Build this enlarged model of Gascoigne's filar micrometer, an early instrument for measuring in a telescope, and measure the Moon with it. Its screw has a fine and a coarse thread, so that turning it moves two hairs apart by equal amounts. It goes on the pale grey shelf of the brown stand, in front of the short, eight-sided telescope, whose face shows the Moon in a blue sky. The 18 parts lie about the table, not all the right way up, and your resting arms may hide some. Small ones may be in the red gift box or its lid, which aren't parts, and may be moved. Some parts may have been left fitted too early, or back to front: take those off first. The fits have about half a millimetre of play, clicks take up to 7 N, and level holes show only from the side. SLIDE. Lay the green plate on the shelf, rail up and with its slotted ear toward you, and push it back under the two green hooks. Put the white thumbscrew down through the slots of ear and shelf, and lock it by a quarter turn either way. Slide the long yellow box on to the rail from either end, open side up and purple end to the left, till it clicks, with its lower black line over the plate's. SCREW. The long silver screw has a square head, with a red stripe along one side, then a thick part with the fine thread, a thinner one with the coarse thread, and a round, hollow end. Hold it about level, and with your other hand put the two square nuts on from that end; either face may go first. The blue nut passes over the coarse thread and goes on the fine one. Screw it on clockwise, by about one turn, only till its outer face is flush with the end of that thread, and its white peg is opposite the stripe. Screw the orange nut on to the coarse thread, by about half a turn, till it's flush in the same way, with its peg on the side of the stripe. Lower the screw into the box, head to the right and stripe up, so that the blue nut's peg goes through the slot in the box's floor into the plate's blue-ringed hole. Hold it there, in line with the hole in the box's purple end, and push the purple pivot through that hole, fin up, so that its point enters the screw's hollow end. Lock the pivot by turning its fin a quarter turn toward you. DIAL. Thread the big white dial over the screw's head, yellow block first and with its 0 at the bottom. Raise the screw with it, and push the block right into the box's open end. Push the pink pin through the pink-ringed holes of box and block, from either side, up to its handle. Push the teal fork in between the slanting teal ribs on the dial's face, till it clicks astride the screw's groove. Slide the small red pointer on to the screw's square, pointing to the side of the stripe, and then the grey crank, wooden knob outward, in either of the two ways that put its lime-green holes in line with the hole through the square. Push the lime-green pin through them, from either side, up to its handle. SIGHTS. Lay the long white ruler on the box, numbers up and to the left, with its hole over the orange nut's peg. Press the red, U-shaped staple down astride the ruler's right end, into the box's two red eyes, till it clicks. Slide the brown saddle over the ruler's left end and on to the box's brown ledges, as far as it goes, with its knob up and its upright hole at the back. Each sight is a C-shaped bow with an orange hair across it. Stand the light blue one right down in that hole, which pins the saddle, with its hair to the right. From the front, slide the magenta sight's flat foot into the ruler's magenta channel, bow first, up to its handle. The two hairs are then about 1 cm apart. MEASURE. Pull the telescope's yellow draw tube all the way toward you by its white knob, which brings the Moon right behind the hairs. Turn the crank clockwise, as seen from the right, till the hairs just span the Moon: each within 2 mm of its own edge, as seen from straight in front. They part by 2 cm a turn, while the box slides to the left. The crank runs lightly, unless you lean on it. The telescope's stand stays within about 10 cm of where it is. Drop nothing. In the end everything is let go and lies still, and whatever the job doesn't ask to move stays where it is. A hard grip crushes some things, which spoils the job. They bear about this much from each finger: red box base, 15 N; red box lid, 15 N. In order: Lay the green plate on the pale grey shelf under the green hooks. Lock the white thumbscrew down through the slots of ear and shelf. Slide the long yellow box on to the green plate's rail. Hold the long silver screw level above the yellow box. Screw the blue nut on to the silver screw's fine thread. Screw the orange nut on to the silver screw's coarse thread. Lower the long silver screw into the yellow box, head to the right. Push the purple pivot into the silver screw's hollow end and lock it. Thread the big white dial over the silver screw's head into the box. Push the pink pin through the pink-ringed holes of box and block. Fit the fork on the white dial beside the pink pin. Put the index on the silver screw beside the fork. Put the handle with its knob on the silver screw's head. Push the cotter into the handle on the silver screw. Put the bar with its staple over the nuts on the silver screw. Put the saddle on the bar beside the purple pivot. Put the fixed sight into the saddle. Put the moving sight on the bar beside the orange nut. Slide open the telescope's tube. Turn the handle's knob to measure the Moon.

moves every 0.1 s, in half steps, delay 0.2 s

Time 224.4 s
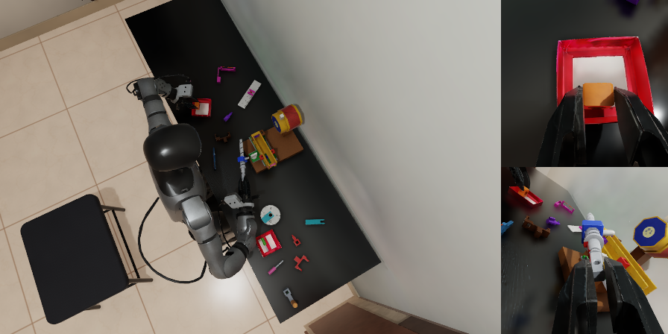C574 R493784321493501600579439506011e479761242 L444810405574567493492499400024e413742386

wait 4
L500468500
L500438500
L512430489501510498490
L526448472499522494490
L541468456502534491490
L549476452506540489490
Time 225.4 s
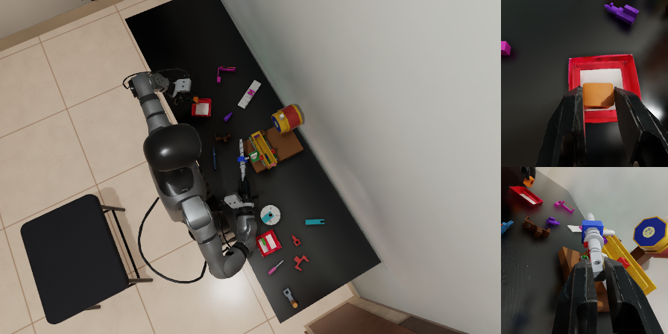C574 R493784321493501600579439506011e479761242 L445800406574567493490501401024e412734385

L553480448510546488490
L553480451513546487490
L553480451513546487490
L556478450511548486490
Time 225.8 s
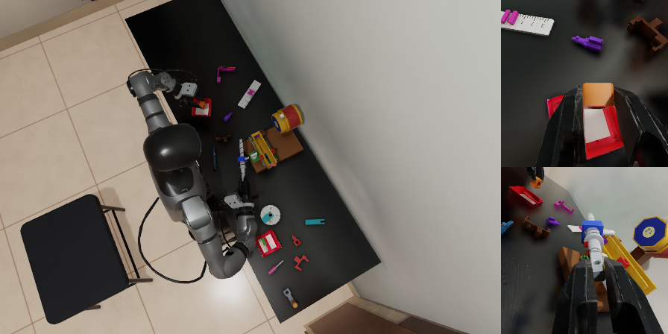C574 R493784321493501600579439506011e479761242 L453796397574563476464507407024e412731385

L555478449511548486490
L556480450511548486490
L556480447511546486490
L557478449511546486490
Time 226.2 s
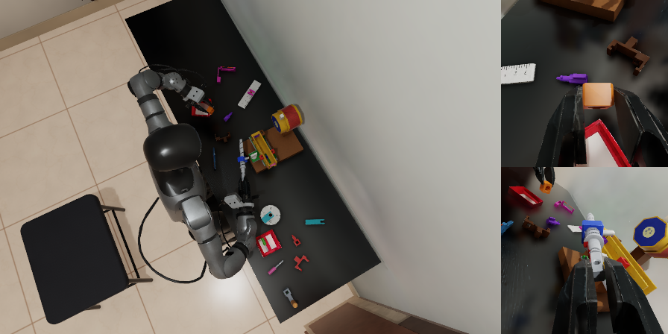C574 R493784321493501600579439506011e479761242 L461793390570561462443515419024e413731385

L557476449510548485490
L557476449510548485490
L557476449510548485490
L556474453513546484490
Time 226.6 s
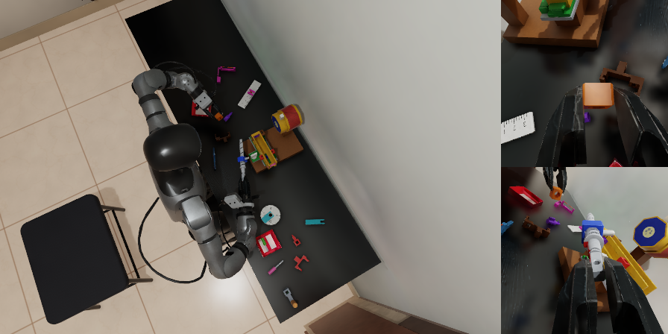C574 R493784321493501600579439506011e479761242 L470790381561559448425524438024e415733387

L558474451511546483490
L558472451511546483490
L558472454511544483490
L554472459511540483490
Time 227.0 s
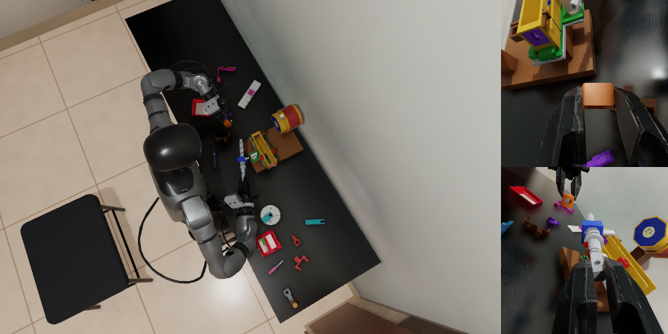C574 R493784321493501600579439506011e479761242 L478788373549559436413532463024e420737389

L542474470509530486490
L531478471504520488490e519518502
L524480471503512490490e510512500
L525476469502510488490
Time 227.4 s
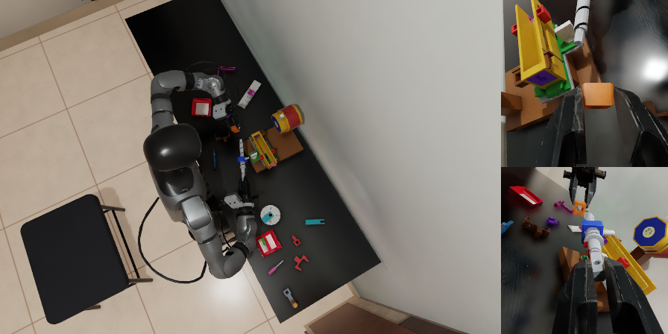C574 R493784321493501600579439506011e479761242 L485786367537560429409537484024e427741390

L525474469502510488490
L523476472499508489490
L519478477499508489490
L518478478499506489490
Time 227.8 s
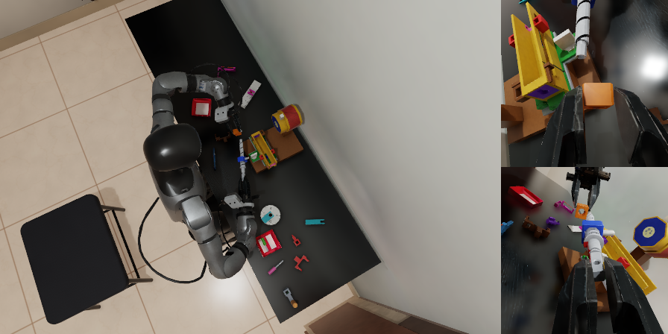C574 R493784321493501600579439506011e479761242 L486786363535561429408538488024e428742390

L519478480500506490490
L519478477500506490490
L519478480499506489490
L517480483498506490490
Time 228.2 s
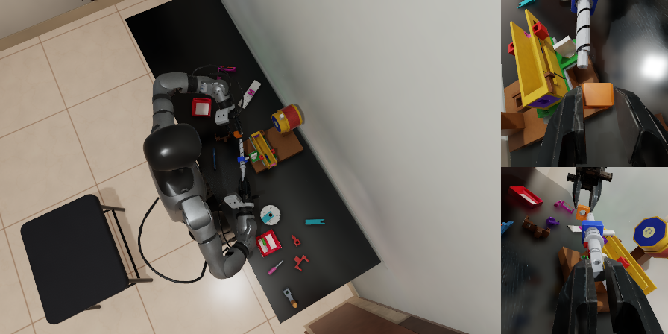C574 R493784321493501600579439506011e479761242 L487786361534562429408539491024e429743390

L516478487498506490490
L516478490499504492490
L515478491499504492490
L515480491498502490490
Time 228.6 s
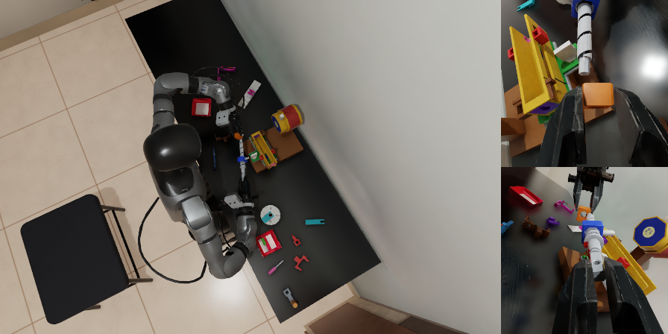C574 R493784321493501600579439506011e479761242 L487786360533562428408539492024e429743390

L509484492498502493490
L505488494
L504494495
L503496500
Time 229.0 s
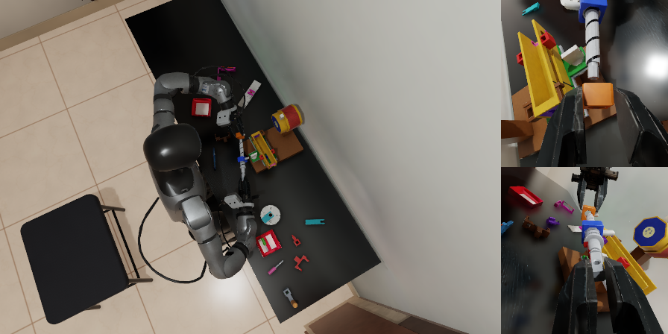C574 R493784321493501600579439506011e479761242 L489784359534560428410542493024e430743390

hold
hold
hold
hold
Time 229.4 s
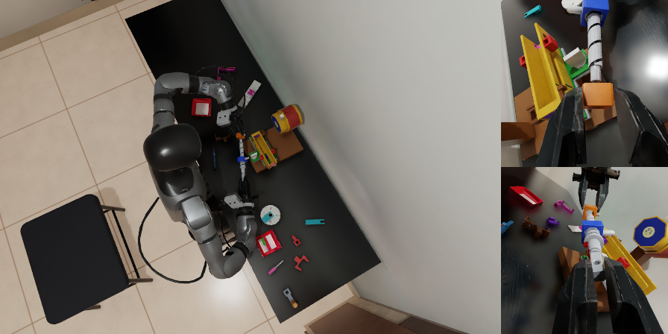C574 R493784321493501600579439506011e479761242 L489783359534560428410543493024e430743390

L500500497
L501502493
L500502490
L499504492
L498504493
L497504495
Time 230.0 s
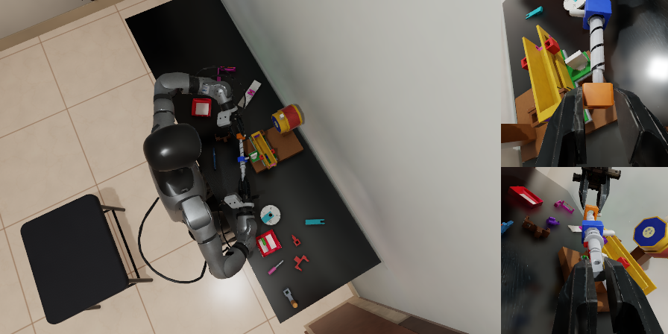C574 R493784321493501600579439506011e479761242 L490783357535559427410543492024e430743390

L498504496
L497504497
L498504496
L498504493
